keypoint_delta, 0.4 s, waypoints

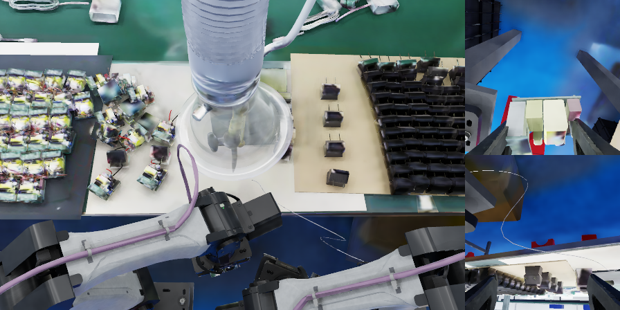R 114 825 135, 24 83 50, -92 4 39, 68. L -25 831 163, -1 100 0, 96 1 29, 43. Camera 909, 0 91 41, 100 0 0

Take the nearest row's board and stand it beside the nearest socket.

R441510438451479574447474513 L523506496491500488508500509
